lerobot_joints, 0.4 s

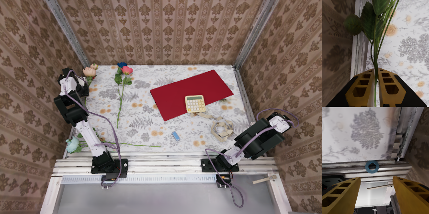R joints -60 86 52 -61 12 -57, 79 -510 63, -23 -4 -97, -3 -100 5, 61. L joints 24 129 108 -53 5 17, 450 525 63, 28 5 -96, 16 -99 0, 4. Camera -175 7 948, 51 1 -86, 0 -100 -2
{"right_j1.pos": -60.2, "right_j2.pos": 85.8, "right_j3.pos": 52.0, "right_j4.pos": -61.1, "right_j5.pos": 12.1, "right_j6.pos": -57.0, "right_grip.pos": 66, "left_j1.pos": 24.5, "left_j2.pos": 128.5, "left_j3.pos": 107.8, "left_j4.pos": -53.2, "left_j5.pos": 4.9, "left_j6.pos": 17.4, "left_grip.pos": 4}

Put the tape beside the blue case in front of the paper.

{"right_j1.pos": -60.5, "right_j2.pos": 86.0, "right_j3.pos": 52.9, "right_j4.pos": -64.9, "right_j5.pos": 12.2, "right_j6.pos": -57.9, "right_grip.pos": 66, "left_j1.pos": 24.3, "left_j2.pos": 131.5, "left_j3.pos": 105.2, "left_j4.pos": -49.5, "left_j5.pos": 5.2, "left_j6.pos": 18.2, "left_grip.pos": 0}
